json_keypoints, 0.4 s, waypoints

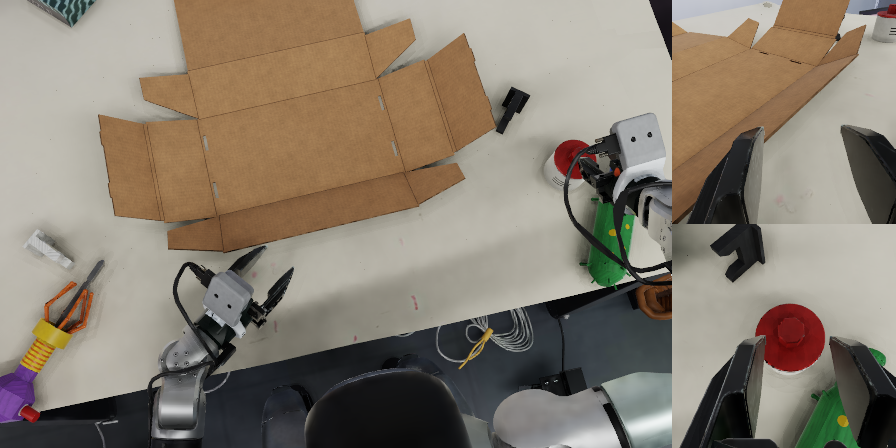R 312 -373 108, 72 1 -70, 2 -100 1, 36. L 283 70 71, 60 -78 -18, -79 -61 1, 42. Camera 76 37 933, 27 -6 -96, -23 -97 0
{"right": {"points": [225.6, -373.4, 191.9, 311.1, -344.9, 107.9, 312.2, -400.7, 108.6]}, "left": {"points": [210.8, 163.8, 92.8, 258.0, 51.1, 71.3, 307.4, 89.3, 70.6]}}

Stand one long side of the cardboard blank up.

{"right": {"points": [224.2, -371.9, 197.9, 311.7, -342.9, 116.1, 312.6, -398.9, 116.4]}, "left": {"points": [239.6, 173.8, 102.3, 282.3, 73.0, 44.3, 330.3, 93.1, 77.7]}}
